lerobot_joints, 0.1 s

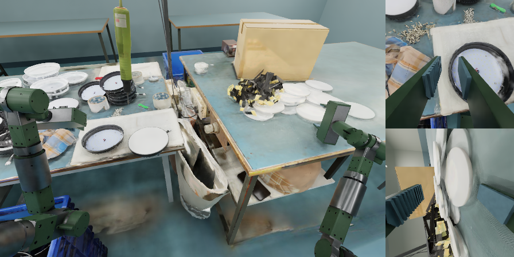R joints 130 -87 -60 -88 4 56 69, 795 -556 55, 90 -25 -35, -33 9 -94, 84. L joints -126 -92 95 -123 5 121 -7, 651 427 95, 62 3 -79, 9 -100 3, 26. Torso joints 569. Base. Head 0 40. Camera 135 1 522, 77 0 -64, 1 -100 0
{"right_j1.pos": 129.6, "right_j2.pos": -87.5, "right_j3.pos": -60.0, "right_j4.pos": -87.6, "right_j5.pos": 3.7, "right_j6.pos": 56.3, "right_j7.pos": 68.8, "right_grip.pos": 98, "left_j1.pos": -126.1, "left_j2.pos": -92.2, "left_j3.pos": 94.9, "left_j4.pos": -122.8, "left_j5.pos": 4.9, "left_j6.pos": 121.0, "left_j7.pos": -7.3, "left_grip.pos": 30, "t1.pos": 568.7, "forward.pos": 0.0, "left.pos": 0.0, "turn_left.pos": 0.0, "pan.pos": 0.0, "tilt.pos": 40.1}

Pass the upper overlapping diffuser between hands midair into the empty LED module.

{"right_j1.pos": 129.9, "right_j2.pos": -87.5, "right_j3.pos": -60.0, "right_j4.pos": -86.8, "right_j5.pos": 3.7, "right_j6.pos": 56.0, "right_j7.pos": 68.7, "right_grip.pos": 99, "left_j1.pos": -126.1, "left_j2.pos": -92.2, "left_j3.pos": 94.9, "left_j4.pos": -122.8, "left_j5.pos": 4.9, "left_j6.pos": 121.0, "left_j7.pos": -7.3, "left_grip.pos": 31, "t1.pos": 568.7, "forward.pos": 0.0, "left.pos": 0.0, "turn_left.pos": 0.0, "pan.pos": 0.0, "tilt.pos": 40.0}
